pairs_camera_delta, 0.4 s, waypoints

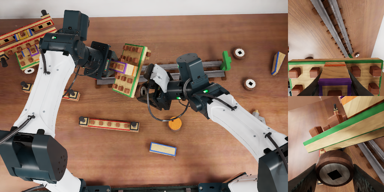R -1 -12 759, -85 4 52, 26 -82 50, 51. L -93 -96 753, 52 7 85, 28 -96 -9, 31. Camera 898, -1 -35 -94

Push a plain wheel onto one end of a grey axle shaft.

R: position x=-6 y=+2 z=-3 rotation rx=+0.6 ry=-0.3 rz=+0.2 grip=-41 | L: position x=+0 y=+0 z=+0 rotation rx=-0.1 ry=+0.1 rz=+0.0 grip=-31
